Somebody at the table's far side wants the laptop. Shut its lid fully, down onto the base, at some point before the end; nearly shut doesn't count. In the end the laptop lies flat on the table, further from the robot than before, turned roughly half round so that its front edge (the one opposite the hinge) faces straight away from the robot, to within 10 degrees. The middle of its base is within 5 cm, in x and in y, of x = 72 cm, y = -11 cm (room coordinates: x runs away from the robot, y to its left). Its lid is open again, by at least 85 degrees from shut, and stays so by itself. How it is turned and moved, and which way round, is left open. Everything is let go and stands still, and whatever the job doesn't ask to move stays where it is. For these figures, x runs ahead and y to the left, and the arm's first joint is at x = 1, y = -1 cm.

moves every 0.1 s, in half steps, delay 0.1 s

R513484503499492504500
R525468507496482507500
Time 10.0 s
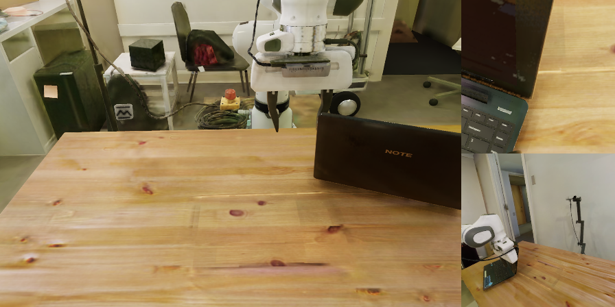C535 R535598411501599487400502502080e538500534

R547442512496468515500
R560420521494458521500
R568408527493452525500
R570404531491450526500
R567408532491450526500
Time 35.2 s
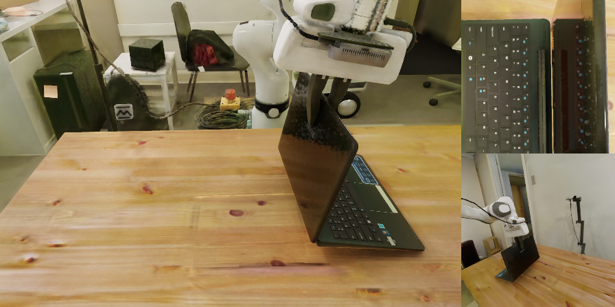C535 R535577381480598499402480496008e534500501

R431510480499566492493
R433512481498566490493
R437514485498566490493
R439514486498566490493
R443514487498566490492
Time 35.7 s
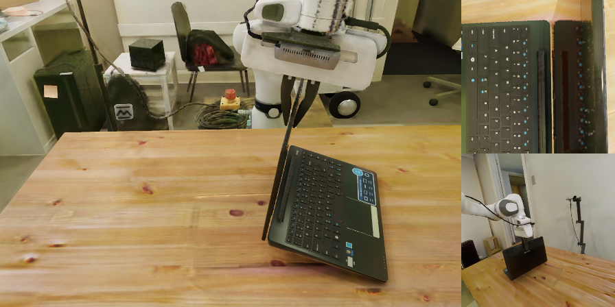C535 R525577380488599503405488530008e531501498

R445514489498568490493
R449516489496568492492
R452516489495568491493
R456518490494568492492
R458518489494568492493
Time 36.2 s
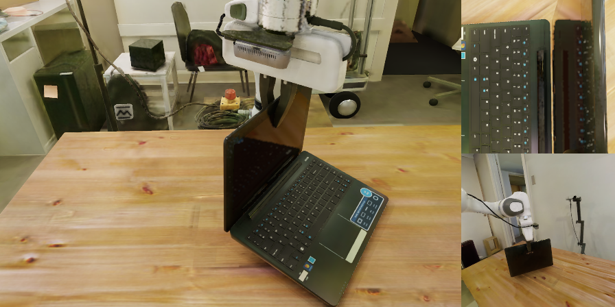C535 R518576381496600503421495561008e529501498

R462518487492568494492
R463520488489568494493
R469522488488570496493
R473522488488570496493
R478522489487570497492
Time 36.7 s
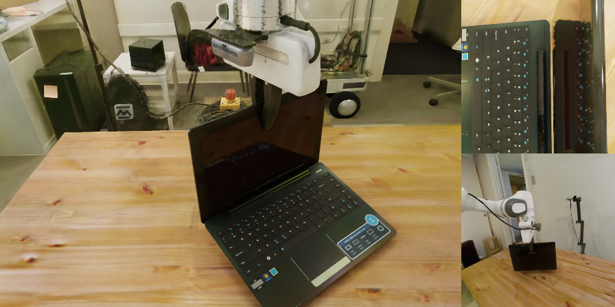C535 R514576379502600499446502584008e528501498

R479522488487570497493
R480524486487570497492
R481524485486570499493
R483524483487564500493
R484522485490556500493
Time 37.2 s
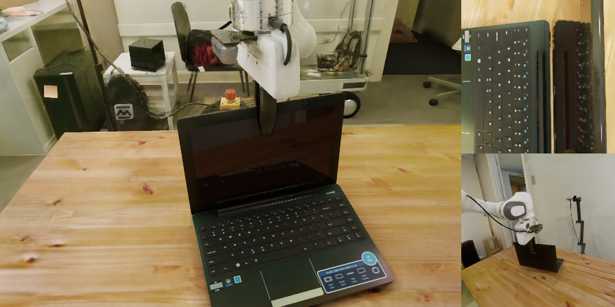C535 R514577376503600491479509597008e529500500

R485526490492542501493
R487528494494530501493
R486534499496522502493
R484536500499518502493
R484540500499516502493
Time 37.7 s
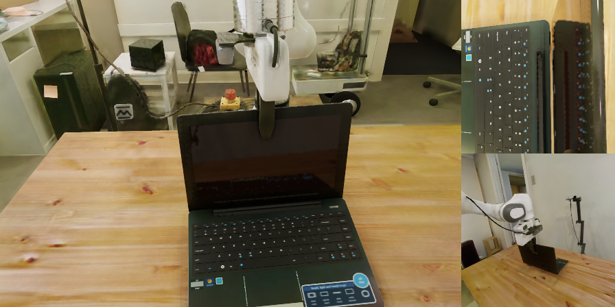C535 R514578374502599487493513599008e529500501

R483546499499516502493
R483550499499516502493
R483550499499516502493
R483546496499516502493
R483540496499516502493
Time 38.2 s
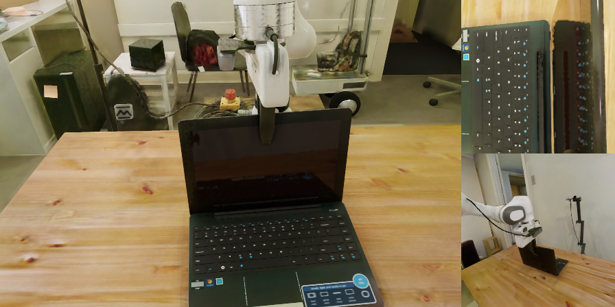C535 R514581375502599487493513599008e529500501

R483534496499516502493
R481532495499514502493
R481530495499514502493
R481530495499514502493
R481526495499514502493
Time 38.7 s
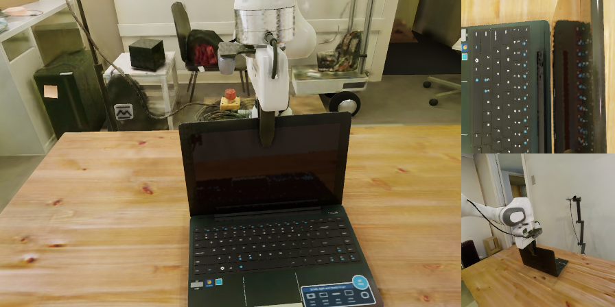C535 R514583375502599487494513599008e529500501

R481522495499512502493
R481520495499512502493
R481518498502510501493
R482518500502506501493
R482518500
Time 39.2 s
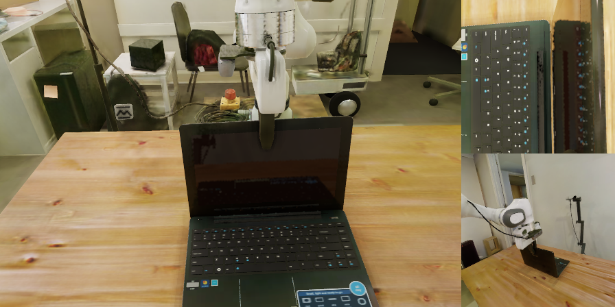C535 R514584374501599486499514599008e529500501

R480518502
R480518502
R480518502503502503540
R480518502503502503540
R491520505504498501540
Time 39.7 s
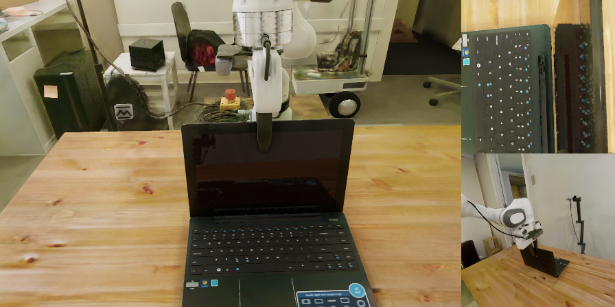C535 R511583373500599484502516599027e529500501

R514522509507494501540
R525522507507492501528
R525518507506492499513
R519510508506494499500
R509504508
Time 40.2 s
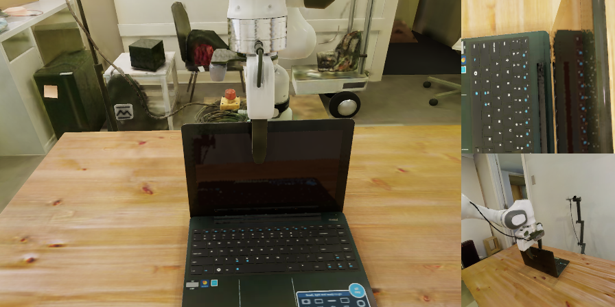C535 R511586373500599485501515599079e529500500

R502498507
R498496506
R497496503
R496494502
R497480503
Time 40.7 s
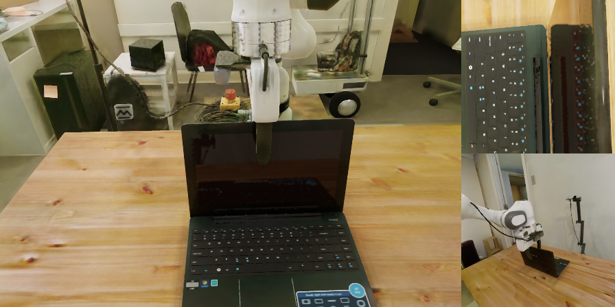C535 R512587374500599487500513599079e529500500

R496464505
R498432509
R497404513
R497380516
R499368517
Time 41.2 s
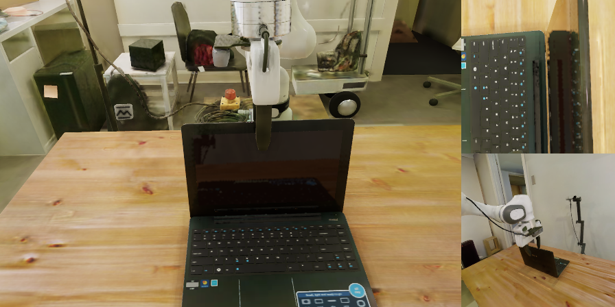C535 R512578375500599488500512599079e529500502

R500380516
R501396511
R501438506
R501472498
R501496496
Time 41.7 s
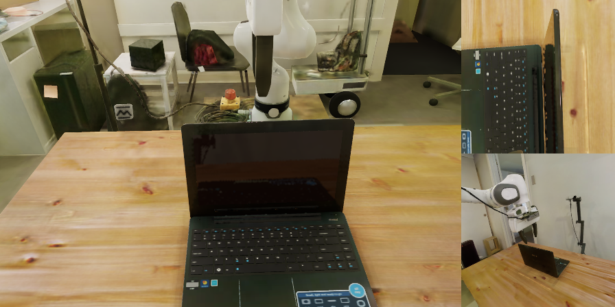C535 R512557379499599487500513599079e531499506

R501504493
R501504493
R501504493
R504502493
R504500493
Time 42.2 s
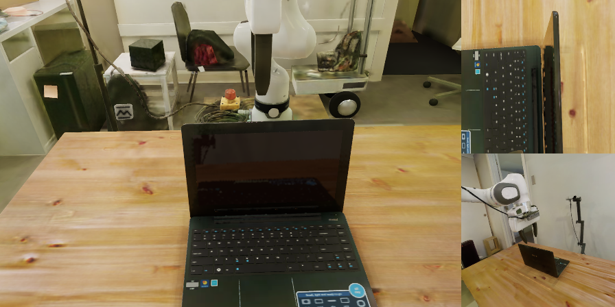C535 R511557379499599488500512599079e531499506

R505498494
R504498495
hold
hold
hold
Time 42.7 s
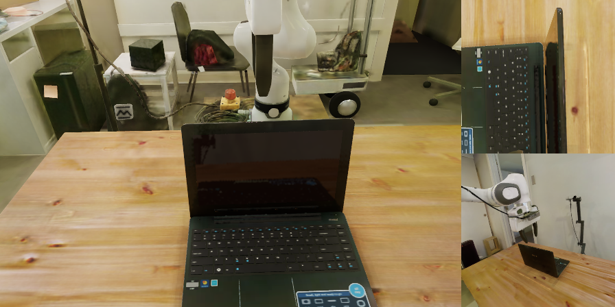C535 R512557378500599487500513599079e530499505

hold
hold
hold
hold
hold
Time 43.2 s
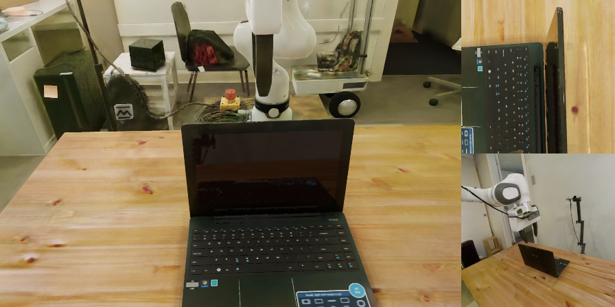C535 R512557378500599487500513599079e530499505

hold
hold
hold
hold
hold
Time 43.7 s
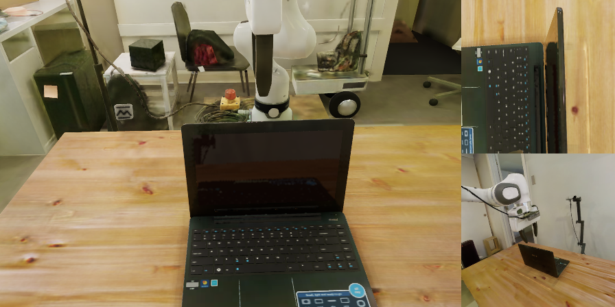C535 R512557378500599487500513599079e530499505

hold
hold
hold
hold
hold
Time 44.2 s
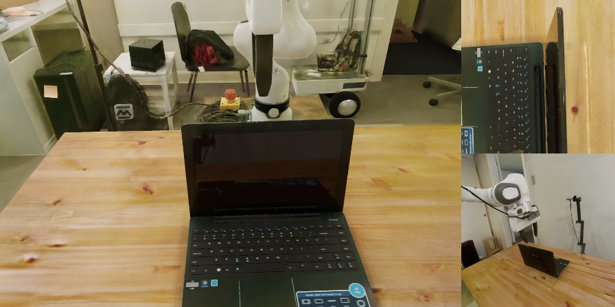C535 R512557378500599487500513599079e530499505

done
